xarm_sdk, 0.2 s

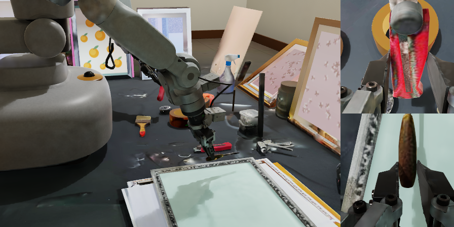R 455 -394 107, 35 10 -93, 26 -97 0, 15. L 414 186 163, 49 -54 -68, -75 -66 -1, 30. Camera 158 -1218 600, 19 91 -38, 98 -20 0
right.set_servo_cartesian([455.2, -393.9, 106.6, -179.8, -21.1, 14.9])
right.set_gripper_position(136)
left.set_servo_cartesian([414.4, 185.6, 162.6, -179.1, -47.2, -49.0])
left.set_gripper_position(278)

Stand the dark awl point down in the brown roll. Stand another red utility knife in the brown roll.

right.set_gripper_position(0)
left.set_servo_cartesian([438.2, 160.4, 161.3, -177.4, -53.4, -50.9])
left.set_gripper_position(0)
